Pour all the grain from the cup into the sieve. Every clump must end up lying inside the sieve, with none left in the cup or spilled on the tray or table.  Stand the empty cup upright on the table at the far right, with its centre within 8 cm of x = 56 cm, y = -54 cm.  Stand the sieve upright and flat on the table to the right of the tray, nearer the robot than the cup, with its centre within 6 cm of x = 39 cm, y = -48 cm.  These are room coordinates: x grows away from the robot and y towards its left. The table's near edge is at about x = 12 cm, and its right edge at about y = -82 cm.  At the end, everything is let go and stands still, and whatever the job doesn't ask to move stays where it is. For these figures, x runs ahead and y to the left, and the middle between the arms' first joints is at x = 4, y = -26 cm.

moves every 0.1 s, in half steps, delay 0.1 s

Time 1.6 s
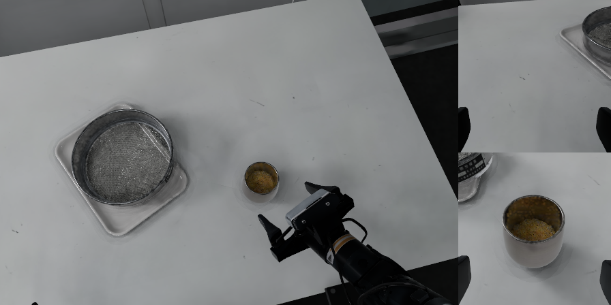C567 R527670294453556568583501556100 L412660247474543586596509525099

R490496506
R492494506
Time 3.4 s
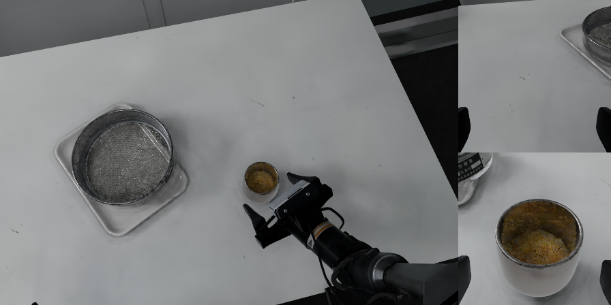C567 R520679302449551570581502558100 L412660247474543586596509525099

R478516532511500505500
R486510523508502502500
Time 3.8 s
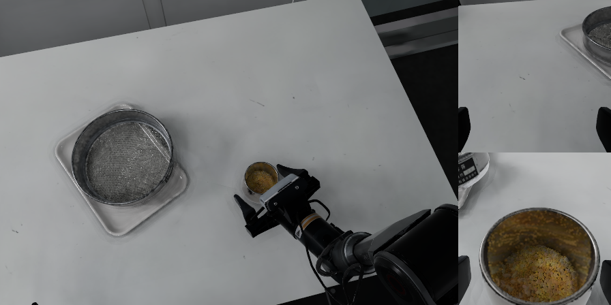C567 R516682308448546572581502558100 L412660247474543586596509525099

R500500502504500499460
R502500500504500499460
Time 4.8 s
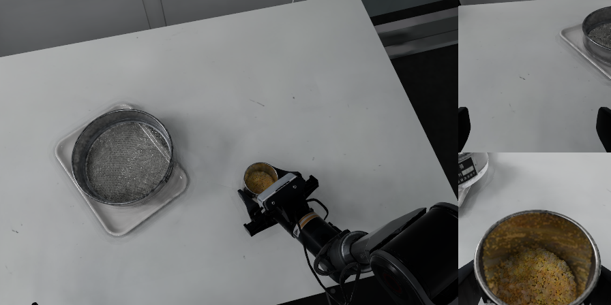C567 R516682308448546572581500558074 L412660247474543586596509525099

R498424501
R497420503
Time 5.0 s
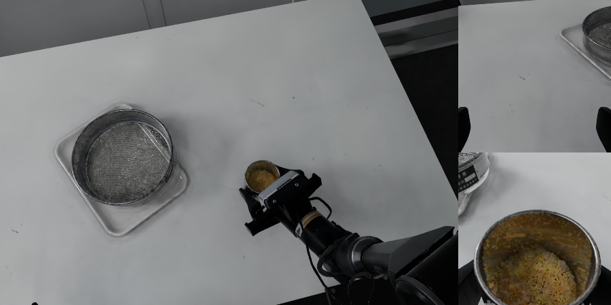C567 R516677308449547572582499558074 L412660247474543586596509525099

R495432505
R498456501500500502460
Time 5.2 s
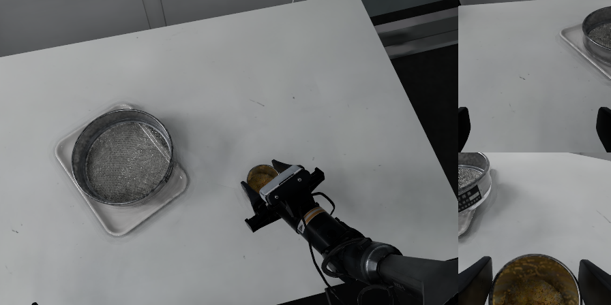C567 R516670309448543574581499558055 L412660247474543586596509525099

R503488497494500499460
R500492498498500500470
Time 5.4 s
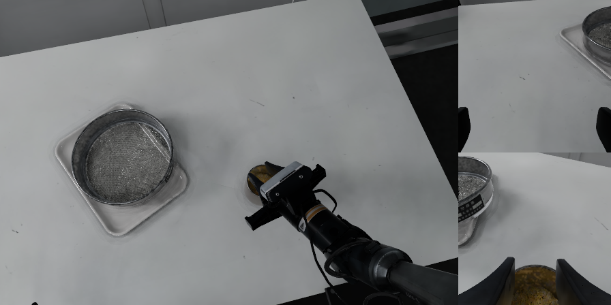C567 R516667308448544573581499558022 L412660247474543586596509525099

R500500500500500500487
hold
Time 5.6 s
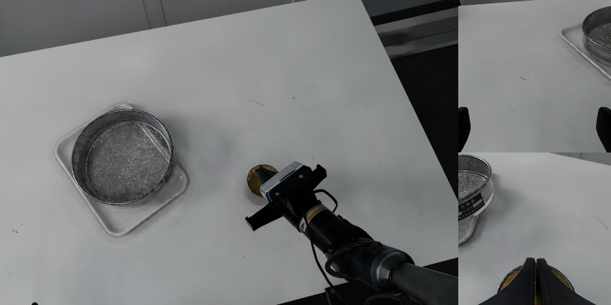C567 R516667308448545573581499558000 L412660247474543586596509525099

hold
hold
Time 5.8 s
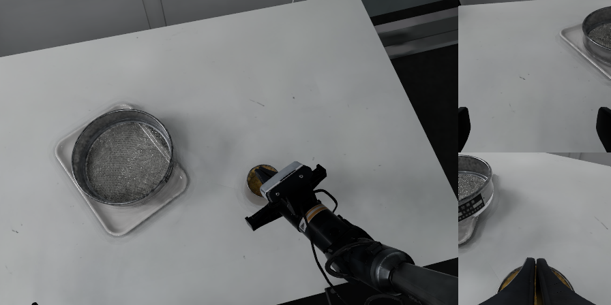C567 R516667308448545573581499558000 L412660247474543586596509525099

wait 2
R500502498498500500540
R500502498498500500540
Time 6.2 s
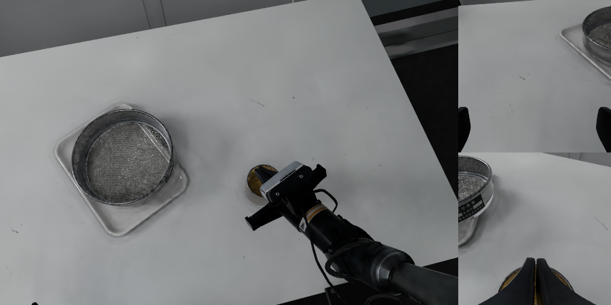C567 R516667308448544573581499558006 L412660247474543586596509525099

R500500500498500500540
R500502498498500500540
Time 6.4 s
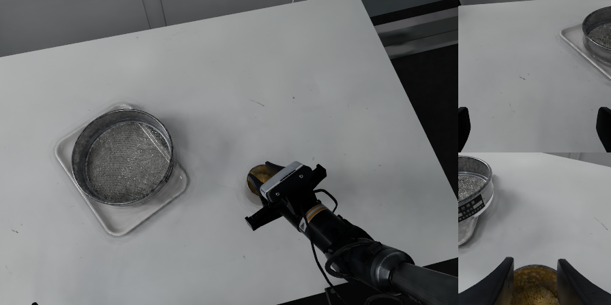C567 R516667308448544573581499558039 L412660247474543586596509525099

R500502500500500500540
R500500500500500500537
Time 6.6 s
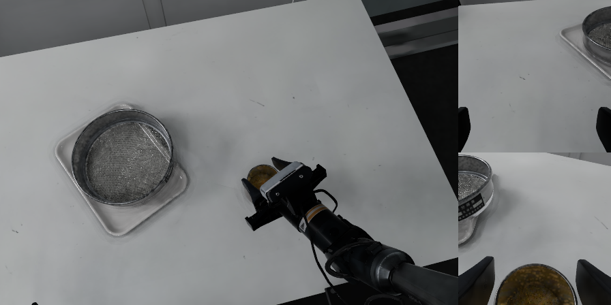C567 R516667308448545573581499558070 L412660247474543586596509525099

R500500500500500500521
R500500500500500500507
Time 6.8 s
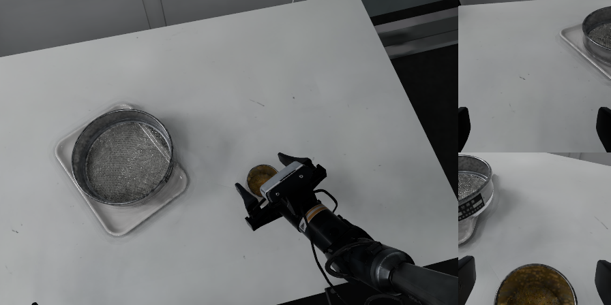C567 R516667308448545573581499558095 L412660247474543586596509525099

hold
hold
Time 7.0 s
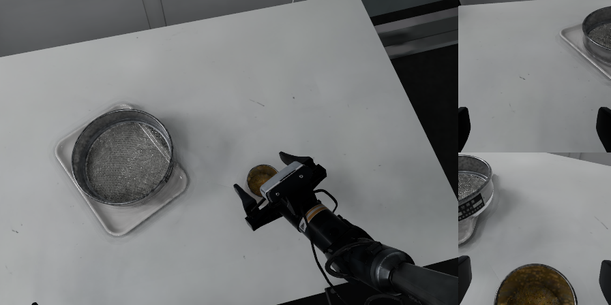C567 R516667308448545573581499558099 L412660247474543586596509525099

hold
R500506500
R502512499
R502528499
R505540495
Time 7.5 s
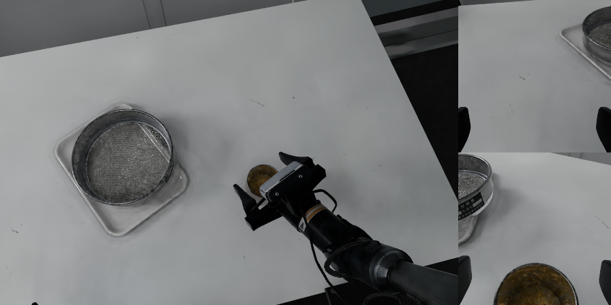C567 R516668308448545573581499558099 L412660247474543586596509525099

R508554494498500500500
R510560494
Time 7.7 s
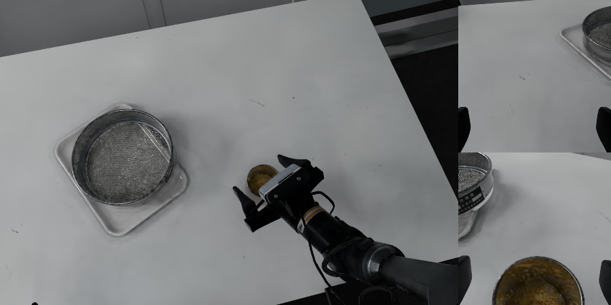C567 R515672308448545572581500559099 L412660247474543586596509525099

R509556496498502500500
R509548496
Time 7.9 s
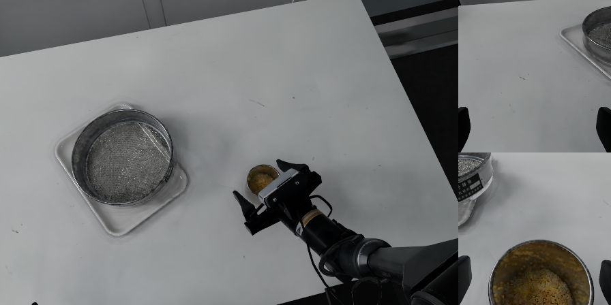C567 R516677307448546572581500559099 L412660247474543586596509525099

R509534498
R507524497
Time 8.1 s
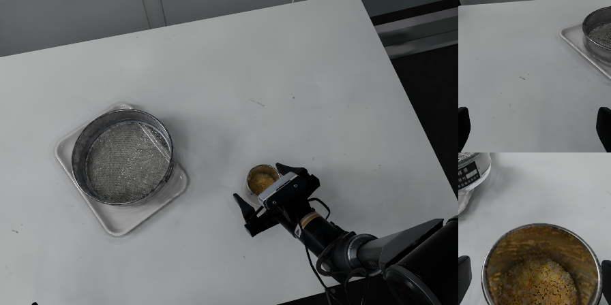C567 R516681307448546572581501559099 L412660247474543586596509525099

R507514497
R507508497
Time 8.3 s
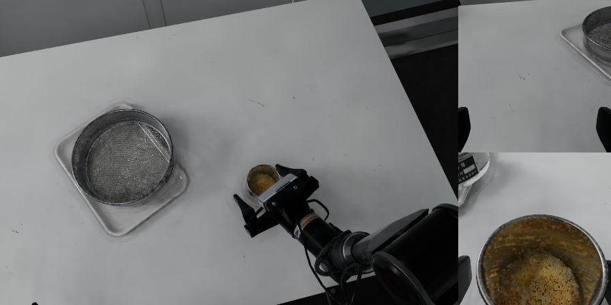C567 R516683308448546572581501558099 L412660247474543586596509525099

R507506496500502498460
R507504496500502498460
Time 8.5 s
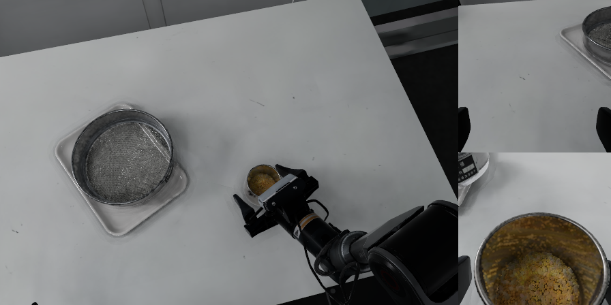C567 R516683308448546572581501558091 L412660247474543586596509525099

R507504496499502498460
R505504495499500498460
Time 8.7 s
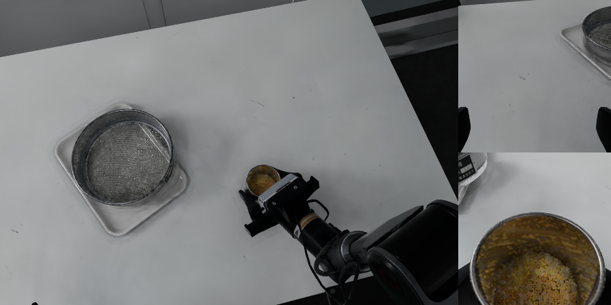C567 R516683308448546572582501558073 L412660247474543586596509525099

R505504495499500498460
R503504495500500498460
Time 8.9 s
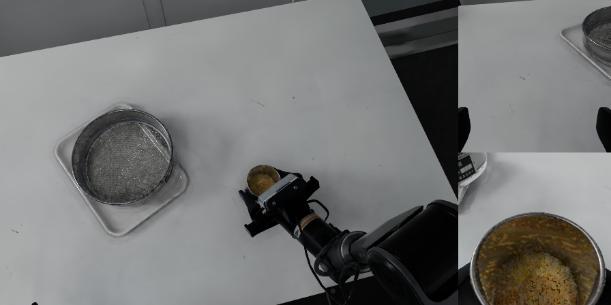C567 R516683308448546572582501558074 L412660247474543586596509525099

R503494497
R502484499
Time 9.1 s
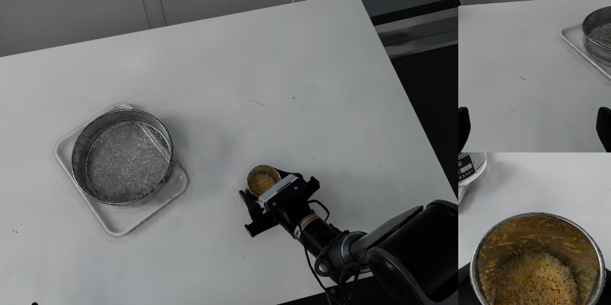C567 R516683308449546573582500558074 L412660247474543586596509525099

R500462500
R498442501
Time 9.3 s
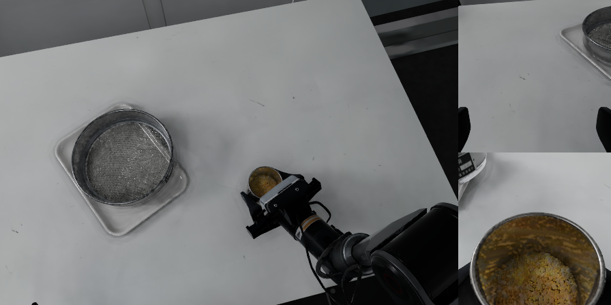C567 R517683307449547572582500557074 L412660247474543586596509525099

R495424505
R492416508
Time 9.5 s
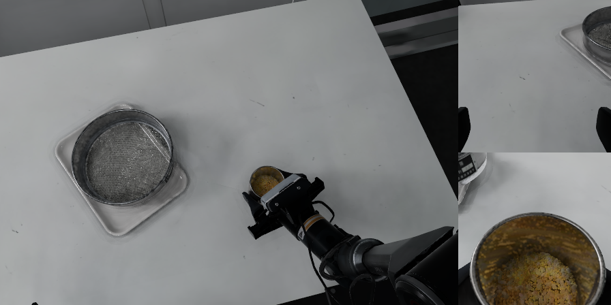C567 R518679306450549572582499557074 L412660247474543586596509525099

R489426510503500507490
R487436513504498507490
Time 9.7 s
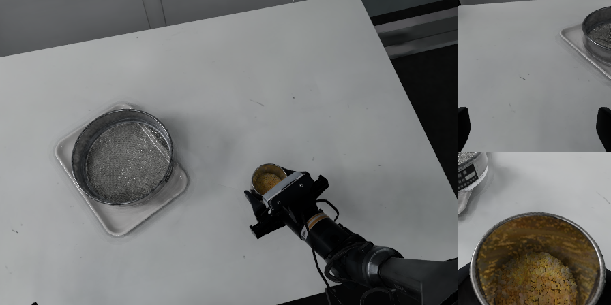C567 R519675305451550571582499557074 L412660247474543586596509525099

R489454514504498507490
R489464514506500508490
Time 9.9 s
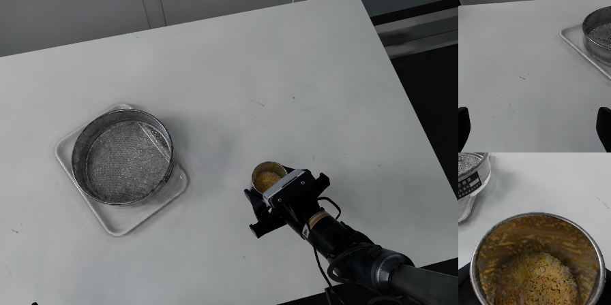C567 R518672305451551571582499558074 L412660247474543586596509525099

R490468516508500508490
R490466518508502508490
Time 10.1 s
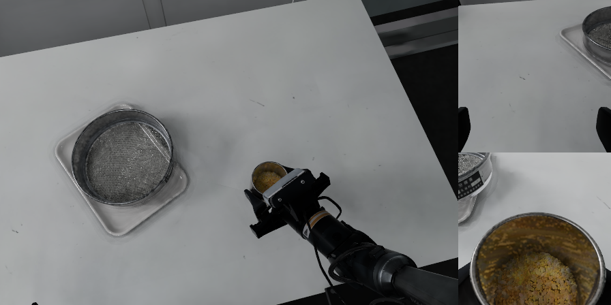C567 R518672305450551570581499558074 L412660247474543586596509525099

R488466516508500508490
R490468516508500508490
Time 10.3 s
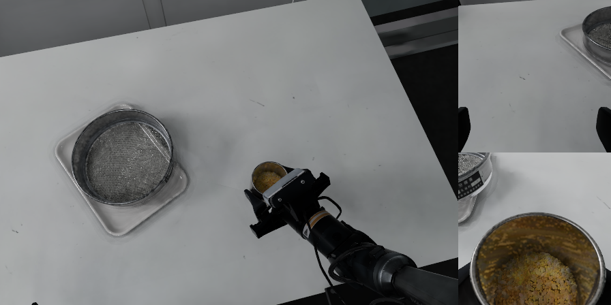C567 R518671305450551570581499558074 L412660247474543586596509525099

R490474514506500508490
R494482509505500505490
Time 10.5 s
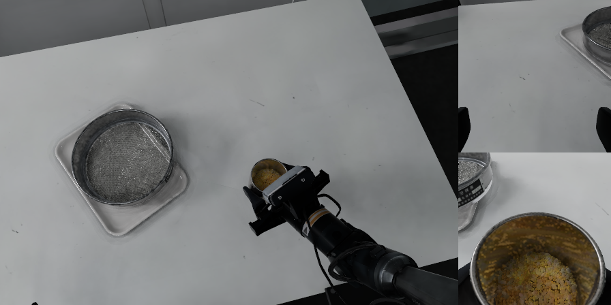C567 R518670306450549571582500558074 L412660247474543586596509525099

R497488505
R497492503
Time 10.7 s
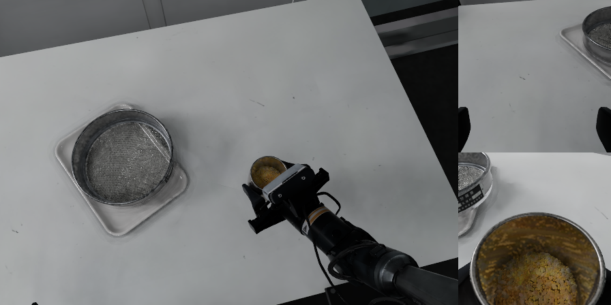C567 R517669307449548572582500558074 L412660247474543586596509525099

R500496502
hold
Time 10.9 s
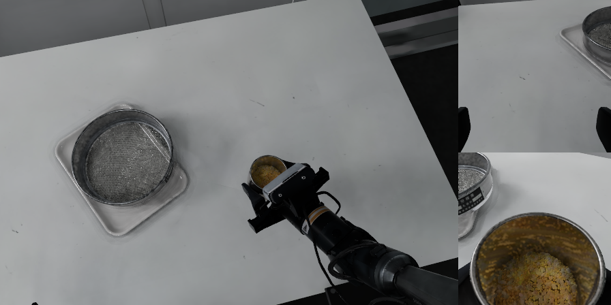C567 R517668307449547572582500558074 L412660247474543586596509525099

hold
hold
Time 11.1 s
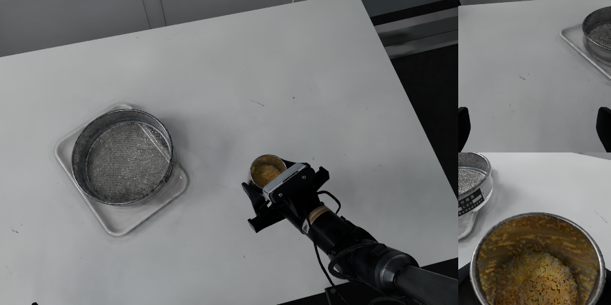C567 R517668307449547572582500558074 L412660247474543586596509525099

hold
R488498505
R476496513
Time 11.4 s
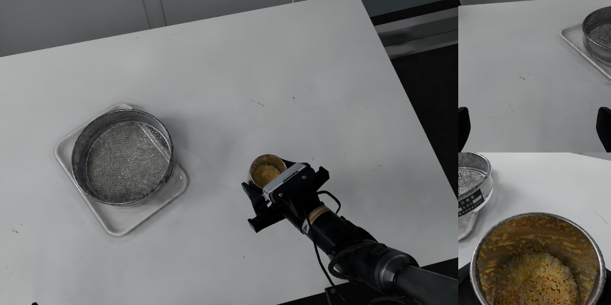C567 R517668307449546572582500558074 L412660247474543586596509525099

R446490526499494498490
R423494537497492497490
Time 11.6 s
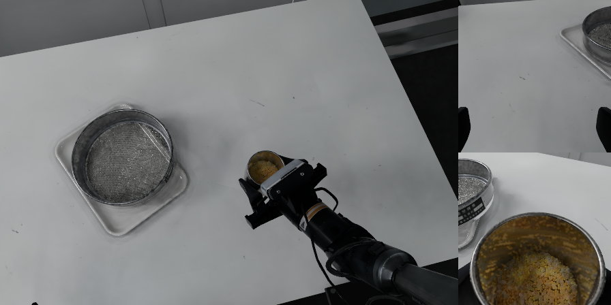C567 R515666309448544573581501558074 L412660247474543586596509525099

R398496550497486493490
R384496557498484491490
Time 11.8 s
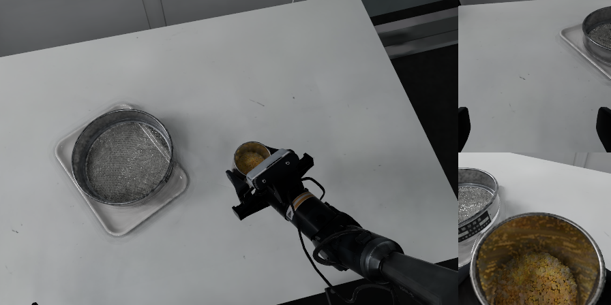C567 R507664313446544571580501560074 L412660247474543586596509525099

R379498560506480483490
R379502558514476477490
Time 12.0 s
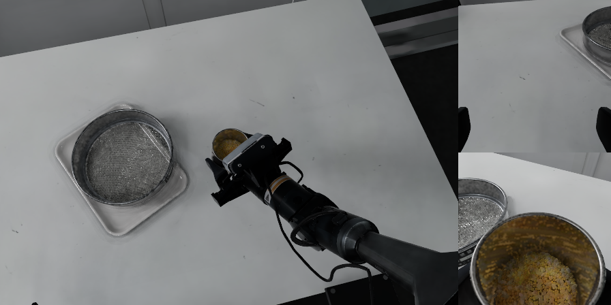C567 R498662319443544570577499564074 L412660247474543586596509525099

R385506553526470467490
R390510550535466463490
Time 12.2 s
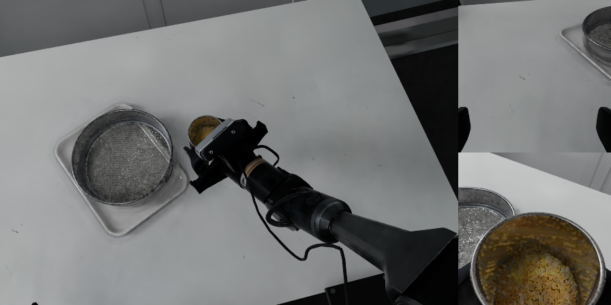C567 R487661325441543568572492569074 L412660247474543586596509525099

R392510548541462458490
R390510548545460457490
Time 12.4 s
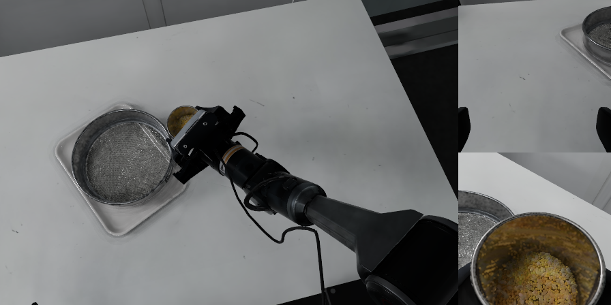C567 R478661330438542567564478573074 L412660247474543586596509525099

R395510545545462459490
R400510542544464461490
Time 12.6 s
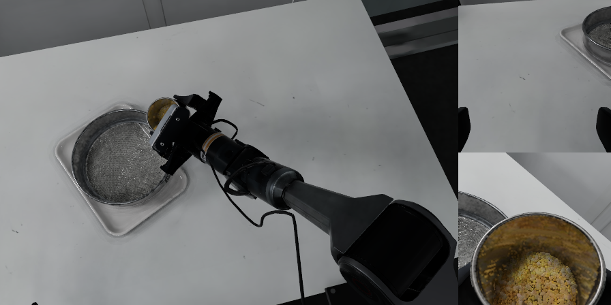C567 R470661335435540565553462576074 L412660247474543586596509525099

R412512535539468464490
R423514531536470468490
